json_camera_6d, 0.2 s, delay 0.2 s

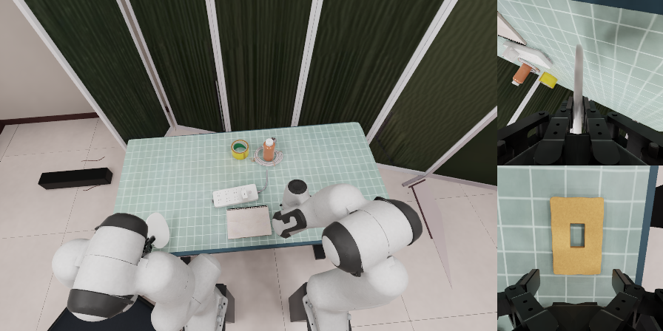R 188 250 1228, 3 53 85, 9 84 -53, 85. L -424 321 1120, 39 -47 79, -86 11 50, 10. Camera 1238, -3 -53 -85
{"right": {"position": [0.188, 0.250, 1.228], "rotation": [0.996, -0.089, 0.019, 0.086, 0.844, -0.529], "gripper": 0.085}, "left": {"position": [-0.424, 0.321, 1.120], "rotation": [0.319, 0.874, 0.366, -0.862, 0.107, 0.496], "gripper": 0.010}}

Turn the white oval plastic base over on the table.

{"right": {"position": [0.188, 0.250, 1.228], "rotation": [0.996, -0.090, 0.019, 0.086, 0.844, -0.529], "gripper": 0.085}, "left": {"position": [-0.383, 0.306, 1.127], "rotation": [0.500, 0.864, 0.057, -0.707, 0.370, 0.602], "gripper": 0.000}}
